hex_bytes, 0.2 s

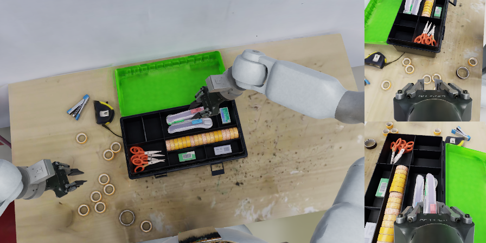R 29 1236 371, -51 85 -14, -27 0 96, 28. L -281 1162 161, 42 89 18, 39 0 -92, 23. Camera 1340, 0 96 27, 100 0 0

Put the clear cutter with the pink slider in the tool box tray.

8087F78078087FE7ED942800800800800800800C77
